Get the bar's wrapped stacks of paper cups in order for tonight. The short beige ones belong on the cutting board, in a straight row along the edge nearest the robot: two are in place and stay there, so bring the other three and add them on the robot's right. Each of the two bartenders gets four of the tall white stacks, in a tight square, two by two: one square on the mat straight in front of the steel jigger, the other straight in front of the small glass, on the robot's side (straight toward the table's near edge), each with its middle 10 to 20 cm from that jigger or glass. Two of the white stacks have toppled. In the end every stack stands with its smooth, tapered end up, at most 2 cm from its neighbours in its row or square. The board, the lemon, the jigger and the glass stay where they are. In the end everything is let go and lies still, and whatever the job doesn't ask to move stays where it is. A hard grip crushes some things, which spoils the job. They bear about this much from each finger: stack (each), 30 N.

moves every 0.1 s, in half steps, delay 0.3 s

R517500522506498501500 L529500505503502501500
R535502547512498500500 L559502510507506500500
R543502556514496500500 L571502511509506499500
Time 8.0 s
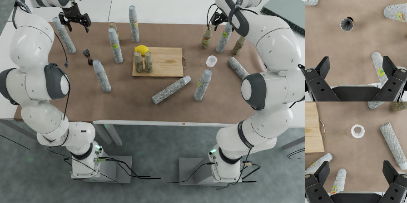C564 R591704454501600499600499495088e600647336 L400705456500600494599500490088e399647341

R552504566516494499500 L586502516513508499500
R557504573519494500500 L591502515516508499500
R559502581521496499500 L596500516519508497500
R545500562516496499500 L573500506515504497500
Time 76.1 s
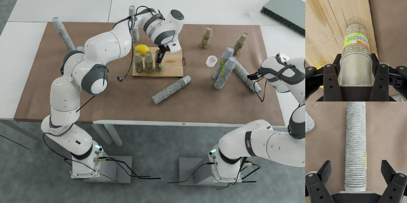C564 R647761426475586545587500549084e630651299 L507751446478597505471498404052e432667366

L494504494506498506500
L493502493506498506500
L493502493506498506500
L493502493506498506500
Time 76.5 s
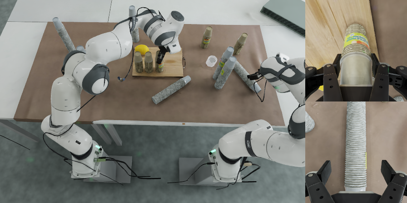C564 R647761426475586545587500549084e630651299 L507753446478597505471498404052e433667366

L495502492505498504500
L495502492
L492500495
L491498497
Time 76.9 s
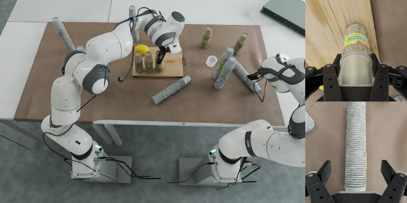C564 R647761426475586545587500549084e630651299 L507753446477597506471499404052e433667366

L492494498
L493492497
L495494496
L498496497
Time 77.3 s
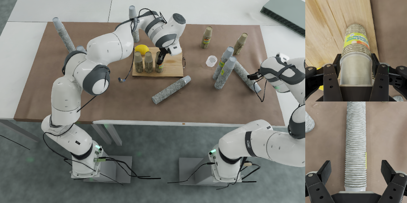C564 R647761426475586545587500549084e630651299 L507754446476597507471500404052e433667366

hold
hold
hold
hold
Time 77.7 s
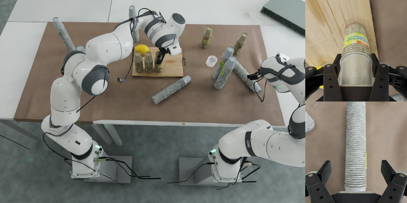C564 R647761426475586545587500549084e630651299 L507753446475597507471500404052e433666365

hold
L501500502499498498511
L501500502499498498511
L507476500499498498511
L512452497
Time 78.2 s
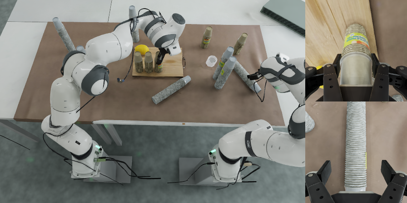C564 R647761426475586545587500549084e630651299 L506753445475597508471500404052e432666365

L513420501499496498500
L509396503496490498500
L491390523495478492500
L476394540491466487500
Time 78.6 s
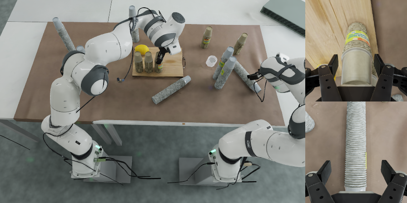C564 R647761426475586545587500549084e630651299 L507750446476597508472501404063e432666364

L462416551491458482520
L453436559491456482520
L465460546492466484519
L469468544492466484506
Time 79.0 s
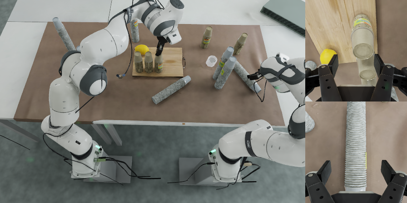C564 R647761426475586545587500549084e630651299 L504734450478597507483503402063e431665364

L472468545494464483500
L478474536493470485500
L473470543494468483500
L471468547493466481500
